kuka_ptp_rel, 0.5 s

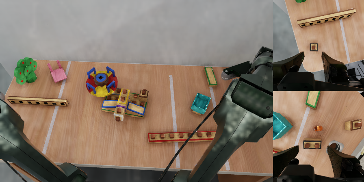R joints -35 114 -85 -2 65 -58, 327 -373 59, 1 -2 -100, 42 -91 2, 85. L joints 64 105 -70 -17 59 87, 192 448 71, 26 -6 -96, -23 -97 0, 53. Camera -112 -31 712, 58 3 -81, 6 -100 0

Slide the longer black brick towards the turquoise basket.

R: PTP_REL {A1 0.03, A2 0.14, A3 0.12, A4 0.01, A5 -0.22, A6 0.04}
R: GRIP(85.4)
L: GRIP(53.4)
